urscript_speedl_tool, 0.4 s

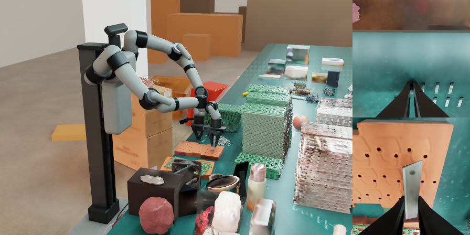R 190 769 1711, -6 98 -18, 95 0 -32, 16. L 124 816 1907, -1 100 0, 33 0 94, 4. Camera 828, 0 34 94, 100 0 0

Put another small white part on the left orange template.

speedl(in_tool([0.013, 0.001, 0.036, -0.01, -0.01, 0.00]), a=5) # right
rq_move(255) # right
speedl(in_tool([-0.001, 0.004, -0.014, -0.01, 0.00, 0.00]), a=5) # left
rq_move(255) # left
